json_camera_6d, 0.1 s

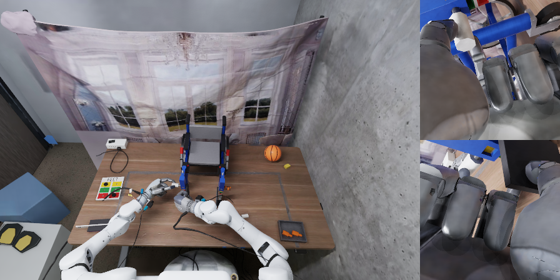R -135 315 1194, 5 -32 95, 100 7 -3, 6, tips -49 -149 229, -47 -162 229, -25 -138 135, -4 -141 131, 14 -147 123. L -202 255 1207, 100 6 1, 1 -34 94, 16, tips -58 150 217, -59 178 220, -30 148 124, -9 149 120, 11 155 112. Camera 1244, 3 -67 -74
{"right": {"position": [-0.135, 0.315, 1.194], "rotation": [0.057, -0.944, -0.325, 0.997, 0.069, -0.025], "gripper": 0.006, "thumb": [-0.049, -0.149, 0.229], "index": [-0.047, -0.162, 0.229], "middle": [-0.025, -0.138, 0.135], "ring": [-0.004, -0.141, 0.131], "little": [0.014, -0.147, 0.123]}, "left": {"position": [-0.202, 0.255, 1.207], "rotation": [-0.059, 0.938, 0.342, 0.012, -0.342, 0.940], "gripper": 0.016, "thumb": [-0.058, 0.150, 0.217], "index": [-0.059, 0.178, 0.220], "middle": [-0.030, 0.148, 0.124], "ring": [-0.009, 0.149, 0.120], "little": [0.011, 0.155, 0.112]}}

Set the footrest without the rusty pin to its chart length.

{"right": {"position": [-0.136, 0.315, 1.194], "rotation": [0.058, -0.944, -0.325, 0.997, 0.069, -0.022], "gripper": 0.000, "thumb": [-0.049, -0.148, 0.230], "index": [-0.047, -0.162, 0.229], "middle": [-0.025, -0.138, 0.135], "ring": [-0.004, -0.141, 0.131], "little": [0.014, -0.147, 0.123]}, "left": {"position": [-0.198, 0.256, 1.207], "rotation": [-0.062, 0.939, 0.339, 0.016, -0.339, 0.941], "gripper": 0.000, "thumb": [-0.058, 0.150, 0.218], "index": [-0.059, 0.178, 0.220], "middle": [-0.030, 0.148, 0.123], "ring": [-0.009, 0.149, 0.120], "little": [0.011, 0.155, 0.112]}}
